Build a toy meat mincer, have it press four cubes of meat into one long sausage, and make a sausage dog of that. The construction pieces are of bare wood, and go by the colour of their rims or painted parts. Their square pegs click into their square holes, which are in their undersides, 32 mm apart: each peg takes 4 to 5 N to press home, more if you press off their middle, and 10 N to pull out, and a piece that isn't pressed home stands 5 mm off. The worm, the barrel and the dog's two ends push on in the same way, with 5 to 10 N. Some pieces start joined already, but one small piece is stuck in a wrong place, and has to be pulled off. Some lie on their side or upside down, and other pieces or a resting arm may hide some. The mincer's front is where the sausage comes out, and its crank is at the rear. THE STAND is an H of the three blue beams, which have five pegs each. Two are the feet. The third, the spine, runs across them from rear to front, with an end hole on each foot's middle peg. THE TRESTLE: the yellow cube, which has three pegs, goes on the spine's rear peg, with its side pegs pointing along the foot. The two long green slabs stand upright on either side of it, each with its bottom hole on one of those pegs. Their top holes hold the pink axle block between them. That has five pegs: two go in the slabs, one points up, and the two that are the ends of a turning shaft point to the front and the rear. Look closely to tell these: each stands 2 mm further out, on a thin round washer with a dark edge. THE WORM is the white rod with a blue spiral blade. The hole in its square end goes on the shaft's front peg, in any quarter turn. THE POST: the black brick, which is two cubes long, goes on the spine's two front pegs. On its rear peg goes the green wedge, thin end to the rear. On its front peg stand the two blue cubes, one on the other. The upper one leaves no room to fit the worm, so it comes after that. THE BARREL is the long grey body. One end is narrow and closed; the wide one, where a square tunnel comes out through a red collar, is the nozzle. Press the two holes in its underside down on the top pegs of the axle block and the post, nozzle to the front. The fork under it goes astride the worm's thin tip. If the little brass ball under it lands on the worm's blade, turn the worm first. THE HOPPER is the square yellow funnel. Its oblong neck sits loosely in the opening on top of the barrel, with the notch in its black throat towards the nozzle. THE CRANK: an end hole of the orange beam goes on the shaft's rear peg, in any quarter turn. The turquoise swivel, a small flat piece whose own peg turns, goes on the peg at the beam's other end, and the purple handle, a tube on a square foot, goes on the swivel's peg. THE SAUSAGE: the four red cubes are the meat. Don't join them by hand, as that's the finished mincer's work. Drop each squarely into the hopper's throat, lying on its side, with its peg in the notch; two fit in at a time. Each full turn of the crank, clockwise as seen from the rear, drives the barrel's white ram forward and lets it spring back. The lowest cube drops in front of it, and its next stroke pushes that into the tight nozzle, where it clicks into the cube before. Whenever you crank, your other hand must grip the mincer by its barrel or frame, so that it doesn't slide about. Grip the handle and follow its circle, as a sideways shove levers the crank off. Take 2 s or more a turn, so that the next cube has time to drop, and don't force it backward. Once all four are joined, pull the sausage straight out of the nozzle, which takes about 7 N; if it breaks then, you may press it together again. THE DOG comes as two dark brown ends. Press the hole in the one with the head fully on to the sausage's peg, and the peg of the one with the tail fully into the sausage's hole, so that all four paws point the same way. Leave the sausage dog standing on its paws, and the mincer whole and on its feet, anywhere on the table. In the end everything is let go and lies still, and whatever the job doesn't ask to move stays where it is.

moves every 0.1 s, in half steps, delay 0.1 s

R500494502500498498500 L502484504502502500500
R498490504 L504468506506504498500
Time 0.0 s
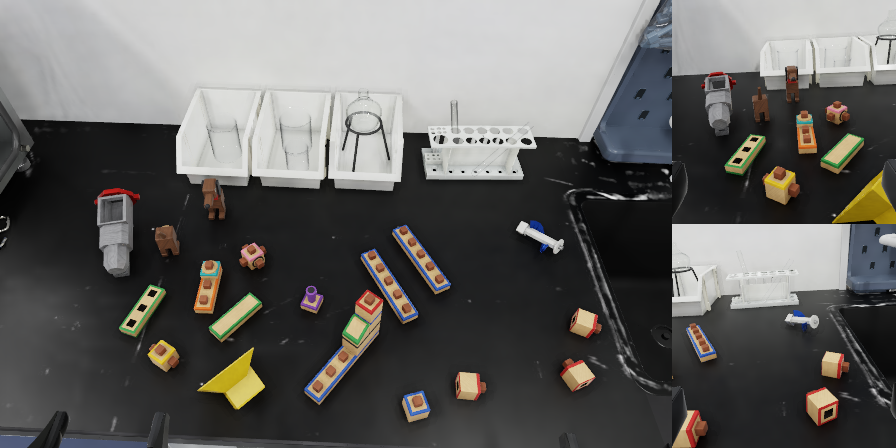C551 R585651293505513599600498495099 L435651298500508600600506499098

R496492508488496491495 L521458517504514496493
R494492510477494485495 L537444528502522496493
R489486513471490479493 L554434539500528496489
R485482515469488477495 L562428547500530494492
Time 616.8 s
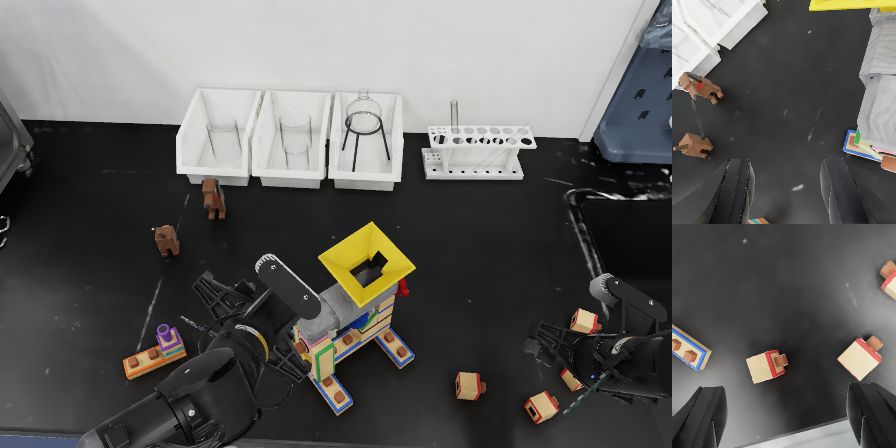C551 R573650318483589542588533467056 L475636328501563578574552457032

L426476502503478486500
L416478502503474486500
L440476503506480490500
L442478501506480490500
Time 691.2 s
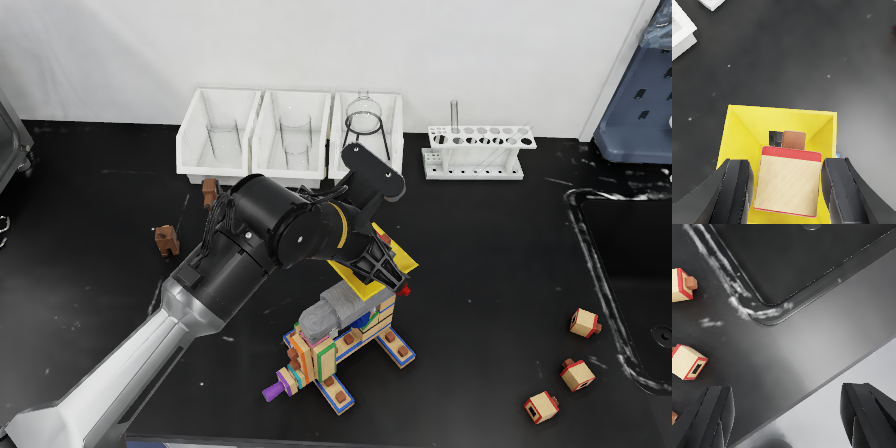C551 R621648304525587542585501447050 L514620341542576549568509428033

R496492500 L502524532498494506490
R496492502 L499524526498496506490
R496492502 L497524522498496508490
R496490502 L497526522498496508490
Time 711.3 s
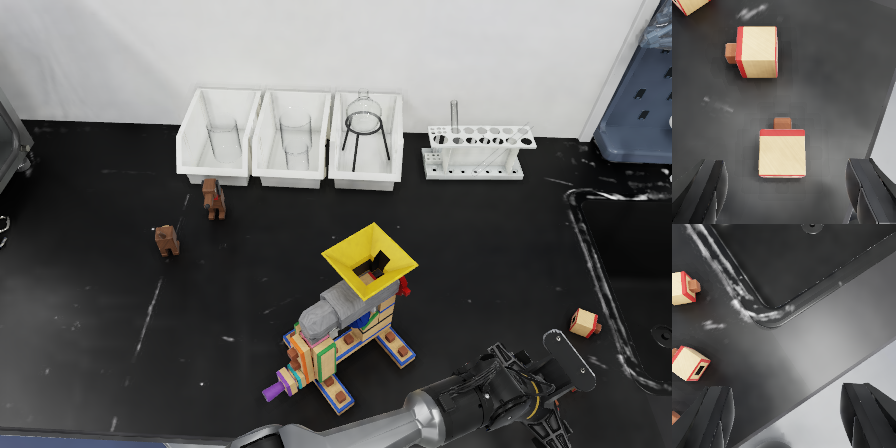C551 R621647304525586544585502447050 L577676312558578524538501407058

L494514494496500506500
L494520496496502506500
L494524498496502506500
L498532500496502506500
L504536502496502506500
L508536504496502506500
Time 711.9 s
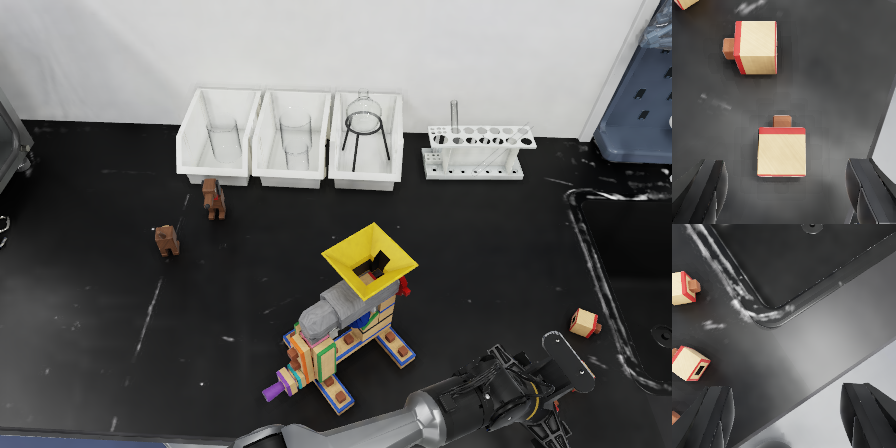C551 R621647304525586544585502447050 L578679312558578524538501407058

L508534504496502506500
L504532502496502506500
L500526500496502506500
L500522498496502506500
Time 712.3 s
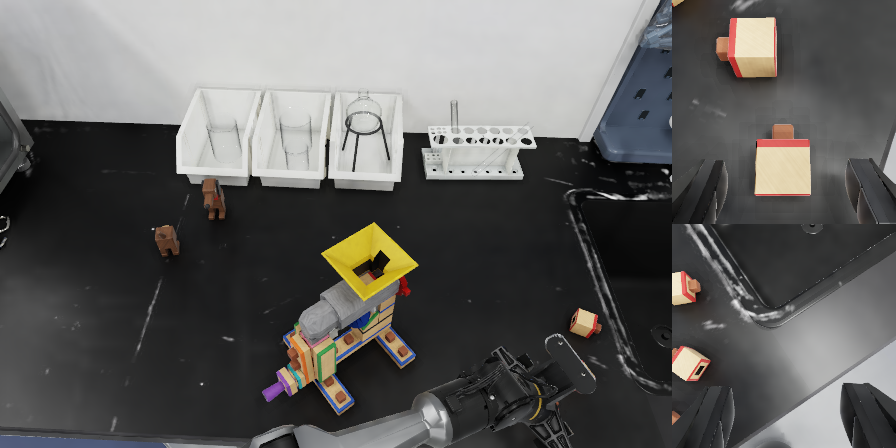C551 R621647304525586544585502447050 L580682313557578524537501407058

L502522498496502504500
L502522500
L500520498498502506500
L498516498
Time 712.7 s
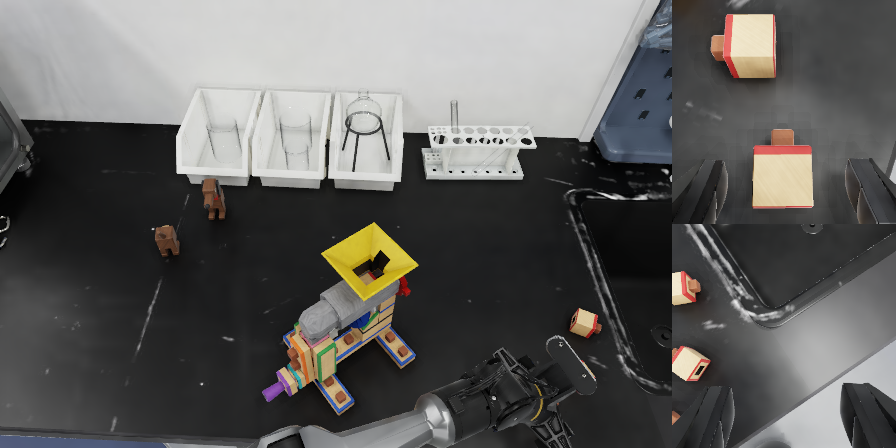C551 R621647304525586544585502447050 L581685314557578523537501407058

L498514496498502506500
L496512496
L494510496
L492510496496502506500
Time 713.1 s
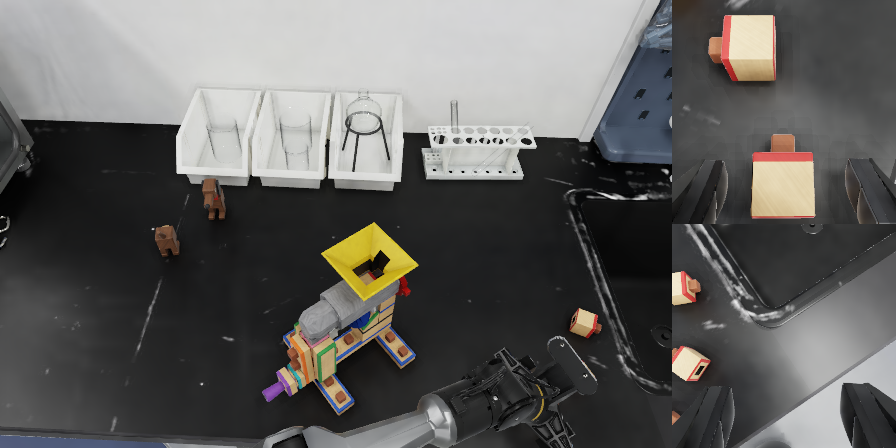C551 R621647304525586544585502447050 L582685314558578523537501407058

L492508496
L494508494
L492510494
L492510496
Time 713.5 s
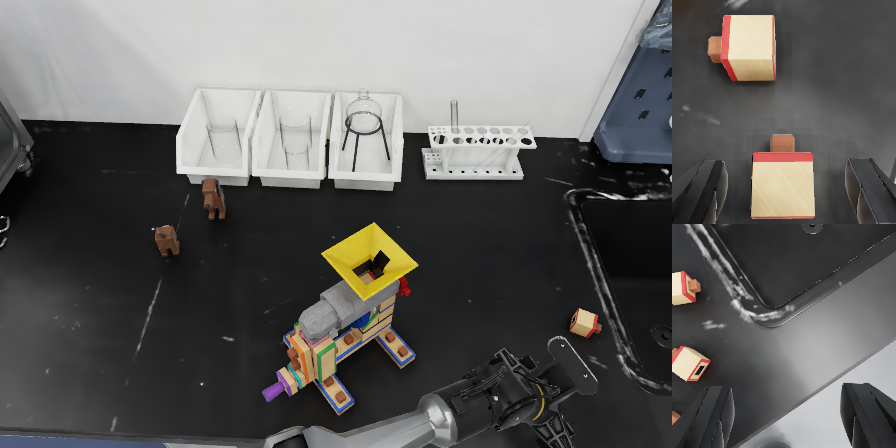C551 R621647304525586544585502447050 L582685314557579523537501407058

L492510496
L492510494
L492510496
L492510496
L492510496
L492510496
L492510496498500504460
L494508496498500504460
L496506498498500502460
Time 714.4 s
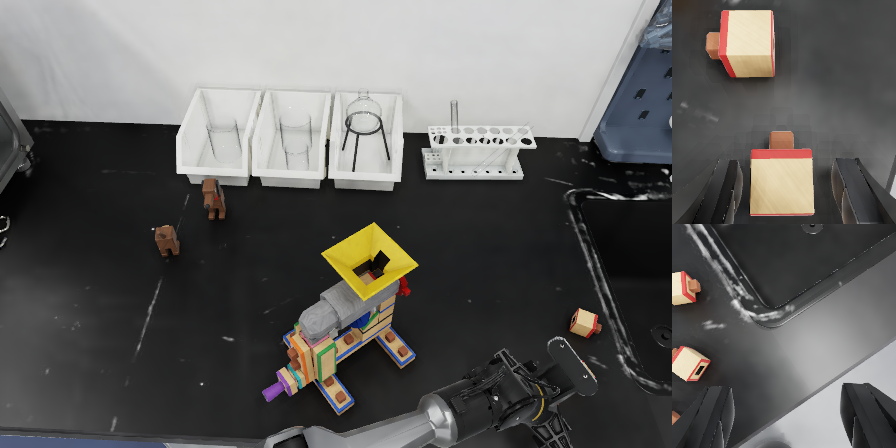C551 R621647304525586544585502447050 L582685314557579523537501407031

L496506498498500502470
L496506498498500502470
L496506498498500502470
L496506498
L496506498
L496506498
L496506498
L496506498
L496506498
L496506498
L496506498
L496504498
L496504498
L496504498
L496504498
L496504498
L496504498
L496504498
L496504498
L496504498
R498502502498496500500 L498500498
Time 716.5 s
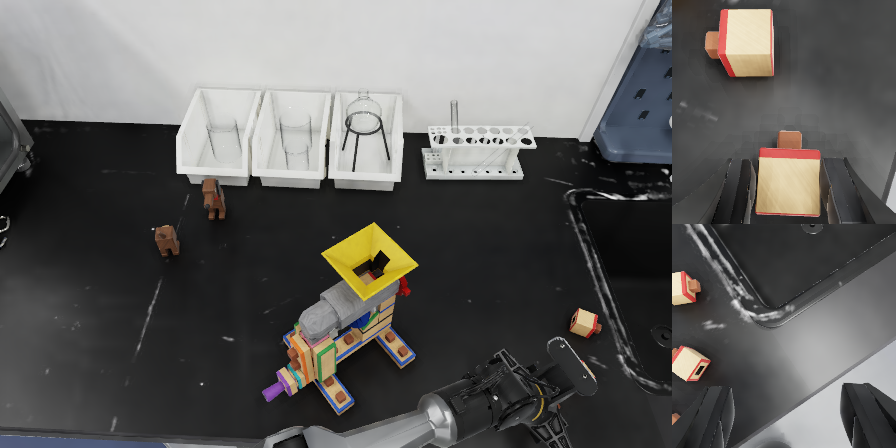C551 R621647304525586544585502447050 L581685314557579522536500407031

R496502504496494500500 L498494500
R489510517488484501500 L488474501
R483522525480476501500 L480452501498498504490
R477532529476470501506 L466430504
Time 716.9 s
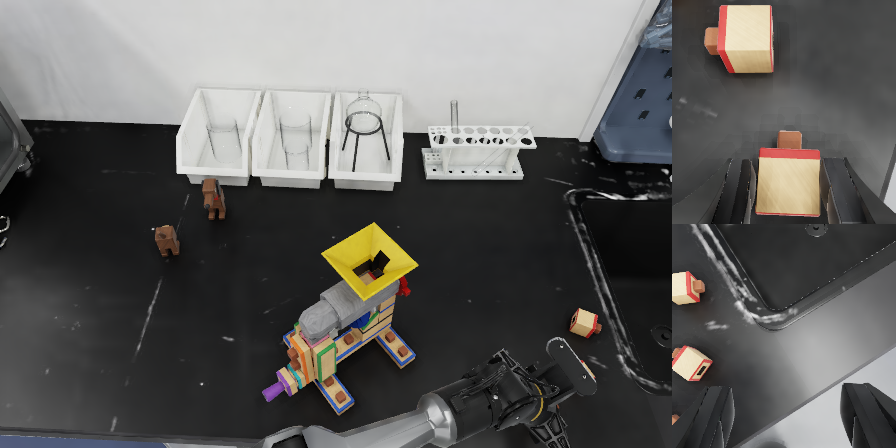C551 R620647307523587543588500453050 L580685313555581521536500407031

R477534527476470501506 L458412510500496500490
R479532525476472501500 L457404512
R479532521476474501500 L455406514504496496490
R479532519478476501500 L455412512504496496490
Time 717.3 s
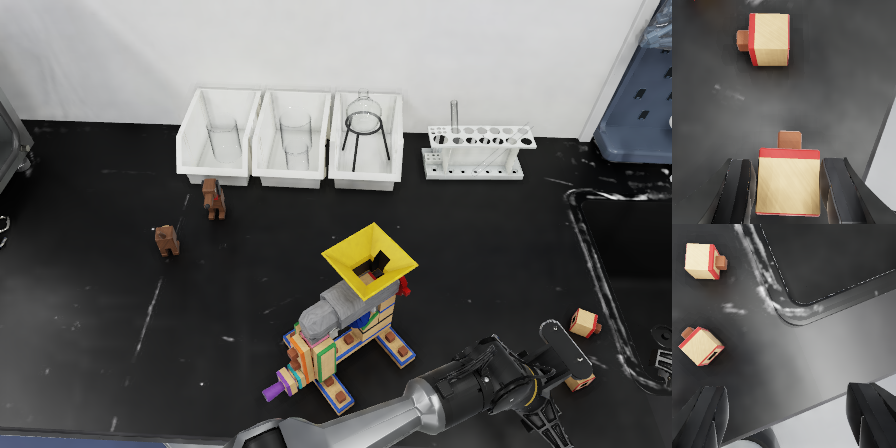C551 R616651312516592537595496469055 L573672314554581522539499408031

R479532517478476501500 L455416512504496494490
R484528509480480501500 L465432512504496494490
R486524505482482501505 L471440513504496494490
R486522503484484501505 L477446511504496494490
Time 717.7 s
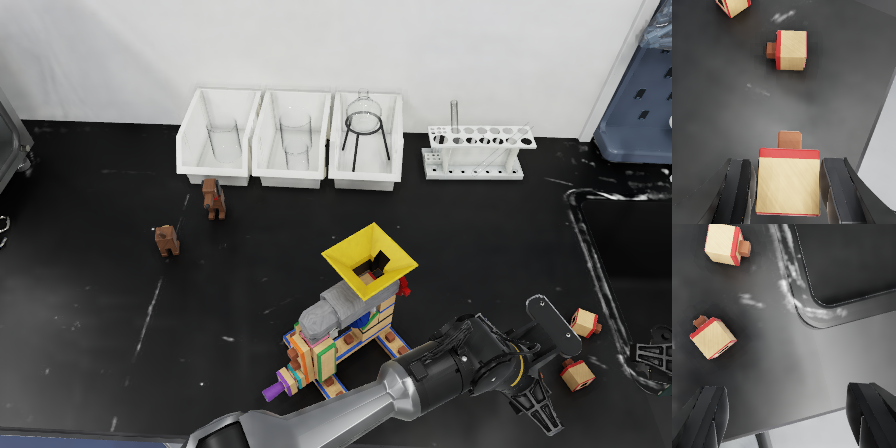C551 R613655316512594531598494480058 L567660316555580524540500408031

R486522501484486501500 L478452511504498494490
R488520499486488501500 L482456511504498494490
R490516494486490501500 L484464511
R492514492488492501500 L488470509
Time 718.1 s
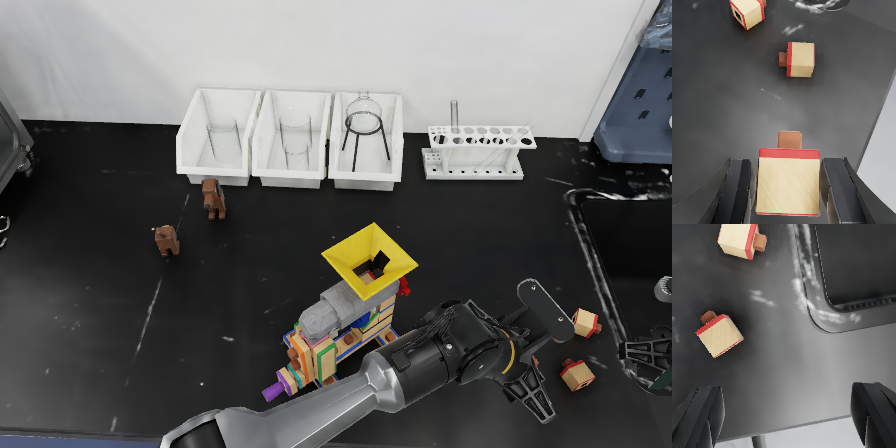C551 R611657319510595528599494487060 L564653317557578526542500409031

R494512490488492501500 L492478506
R493512488488494501500 L494480506502498496490
R493512488488494501500 L494476506
R493512488490494500500 L494474508504498494490
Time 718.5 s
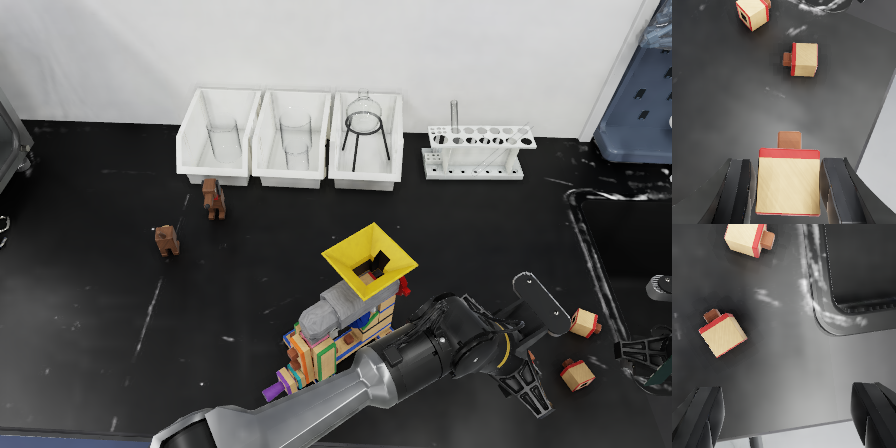C551 R611658320509596526599494490060 L562651317557578526542500409031

R493512488490494500500 L494474508504498496490
R495510488490494500500 L496480508
R495508486490496500500 L500488508
R497506486492498500500 L502490508
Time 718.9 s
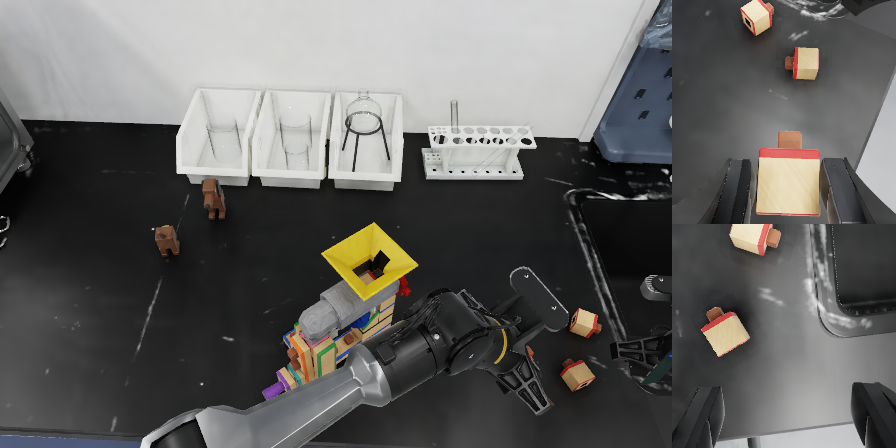C551 R610659320508596525600493493060 L561649317557578527542500409031

R497504484492498500500 L502490508
R497506484492498500500 L502490508
R497506484492498500500 L502490508
R497506484492500500500 L502490508
R497506484492500500500 L502490508
R497506484492500500500 L502488508
R497506484492500500500 L502490506
R497506484492500500500 L502490506
R499504486494500500500 L502492504
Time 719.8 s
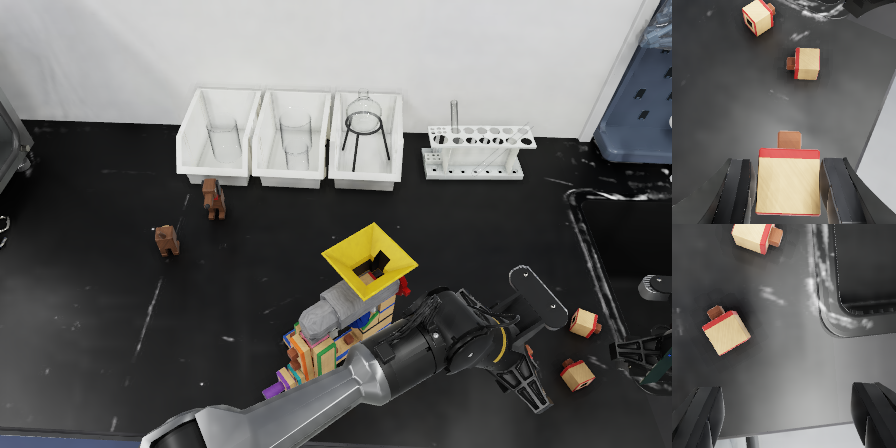C551 R610659320508597525600493494060 L561649318557577527542500409031

R499504486494500500500 L502492504
R499504488494500502500 L502492504
R499504488494500502500 L502492504
R499504488 L502492504
R499504488 L502492504
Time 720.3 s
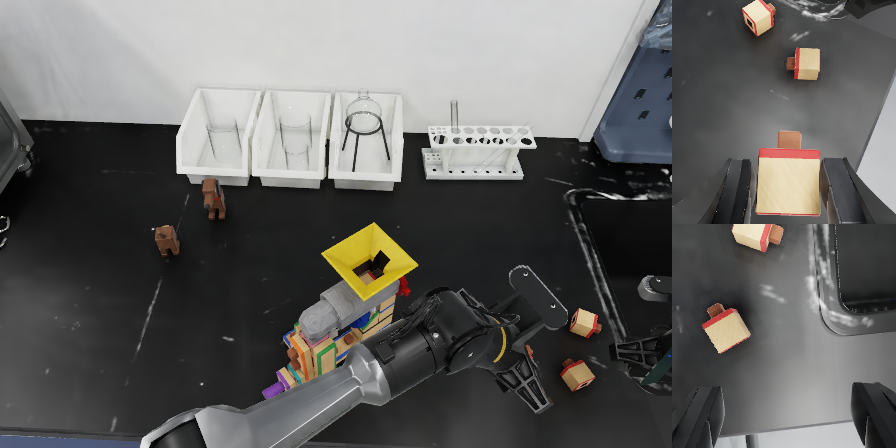C551 R610659320508597524600493494060 L561649318557577527542500409031

R499504488 L502494504
R500502490 L502496504
R500502494 L502498504
R500502496
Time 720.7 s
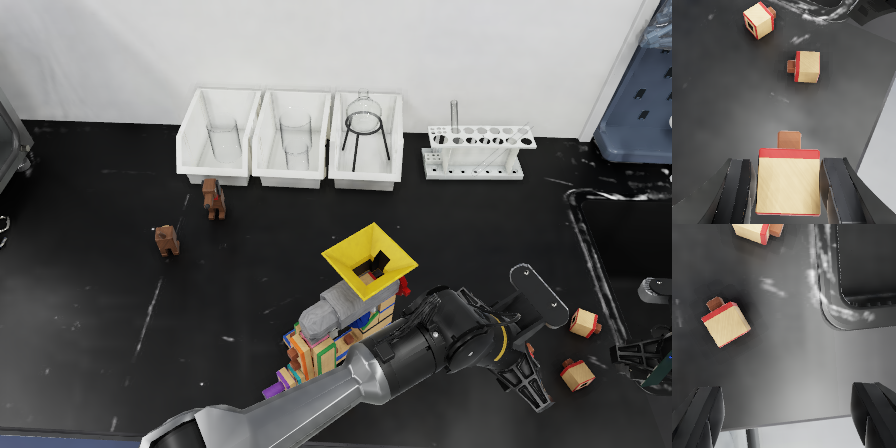C551 R610659319508597522600494494060 L561648318558577527542500409031

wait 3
R498504500498498500500 L496492504500500498490
R496506502496496500500 L492484506500500496490
R488514509492490500500 L481458513504498494490
R483518515488484499500 L471436515506496490490
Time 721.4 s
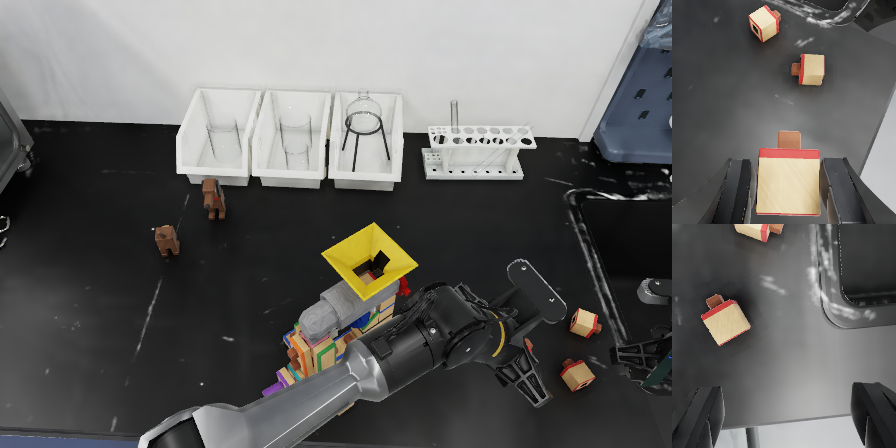C551 R610660319507598521600494495060 L560646320559576529544500410031

R483516515490482498500 L473438513504498490490
R481518515488480499500 L469440516504498492490
R481522515488478499500 L467442518502496492490
R477526515486478499500 L463434518504496492490
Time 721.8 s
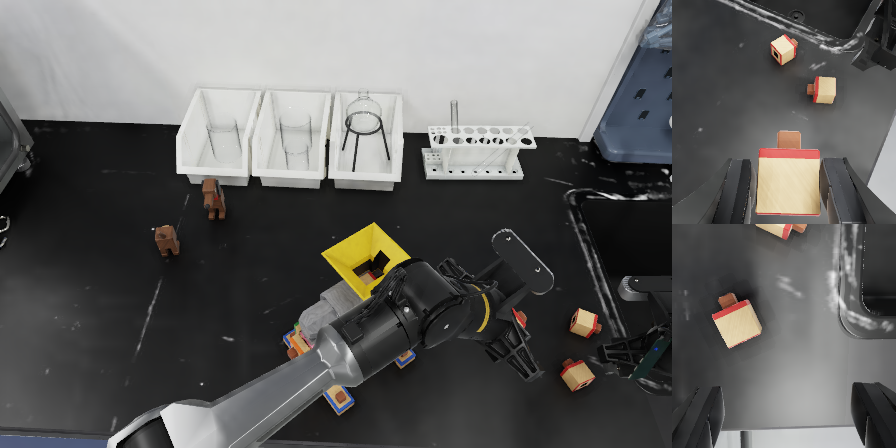C551 R607664322505599515600494506060 L555635324562571533546502411031

R482518509488482499500 L473448511504498492490
R480518509488482499500 L471446511504498492490
R478520509486480499500 L469446516504498492490
R475524511486476499500 L461438522504496492490
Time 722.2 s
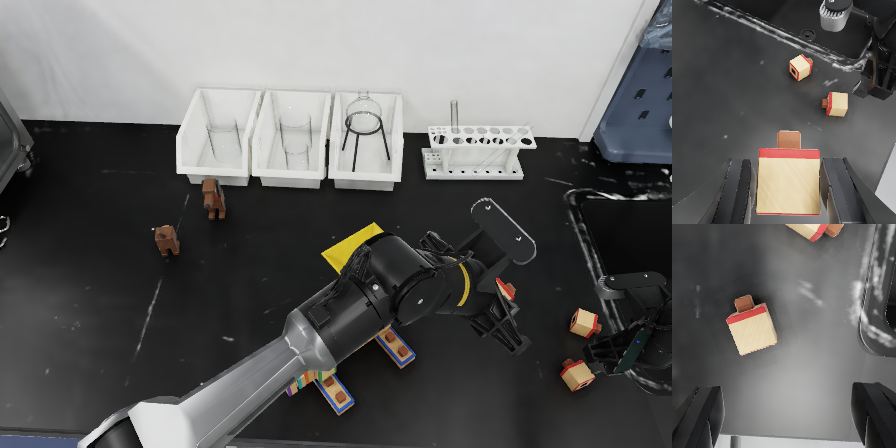C551 R604668324503599510599495516060 L549625328564567537549502413031

R480518505488482499500 L471452517504498492490
R480518503488482499500 L469452516504498492490
R480520503488482499500 L465450518504496492490
R478526503486480499500 L457442520506496492490
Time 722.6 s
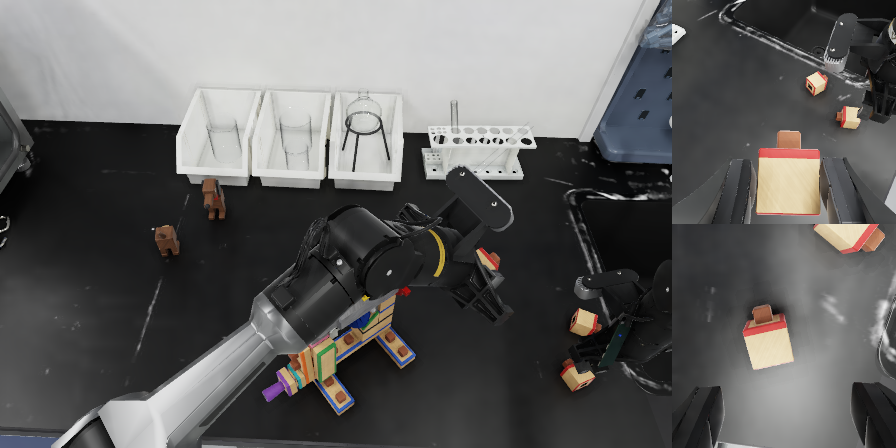C551 R600672327502600505596496526060 L543615332566563542552503414031

R482518499490484500500 L467456516504498494490
R486516497492488500500 L461462516504496496490
R488516497492488498500 L453468520502496498490
R486518499492490498500 L445468525502494498490
